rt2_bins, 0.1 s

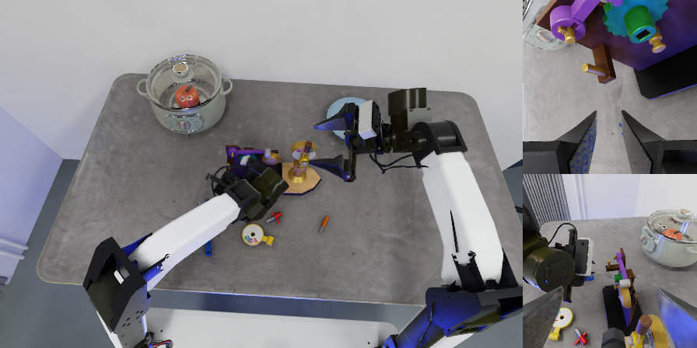R 405 -83 313, 13 90 -42, 99 -15 -2, 87. L 385 120 134, 60 42 -69, -18 -76 -62, 22. Camera 67 23 820, 46 1 -89, 5 -100 1

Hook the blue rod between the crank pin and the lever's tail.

0 128 128 128 128 128 128 0 125 132 125 119 136 136 192
